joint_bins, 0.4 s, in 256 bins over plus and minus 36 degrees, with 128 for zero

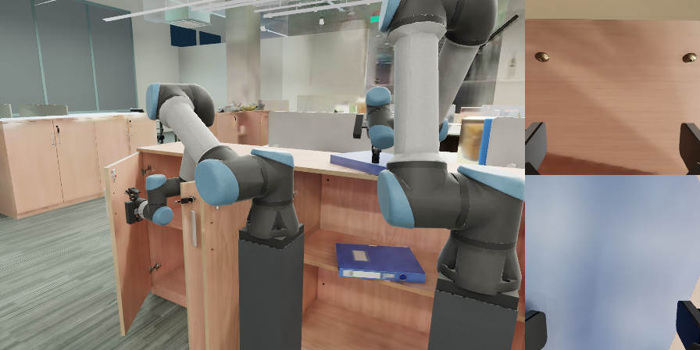R joints -155 -72 121 -182 -100 -79, 527 95 471, 68 12 -72, 71 13 69, 85. L joints -112 -27 88 -61 -282 90, 131 1071 219, 17 99 0, 0 0 100, 85. Camera -803 -215 678, 83 51 -22, 53 -85 0

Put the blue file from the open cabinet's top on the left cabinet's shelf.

133 121 138 126 125 131 255 128 128 128 128 128 128 255
